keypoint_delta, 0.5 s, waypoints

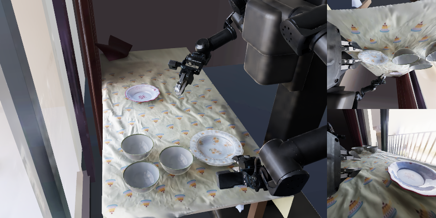R 78 742 1277, -45 49 -75, 24 87 43, 25. L 260 719 734, -17 52 83, -10 -85 51, 26. Camera 826, 0 55 83, 100 0 0

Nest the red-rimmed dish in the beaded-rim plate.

R430530636442490543456499535 L500500500500496502500504497
